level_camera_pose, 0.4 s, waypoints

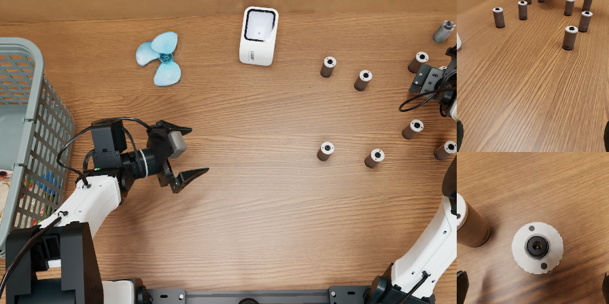R 491 862 481, 25 76 60, 93 0 -38, 93. L -99 776 277, 86 36 35, 38 -2 -92, 94. Camera 902, -3 94 33, 100 4 0
R623715370525576560593500462093 L475694319586536535538498408094

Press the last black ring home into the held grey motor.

R623696370528568568593500462094
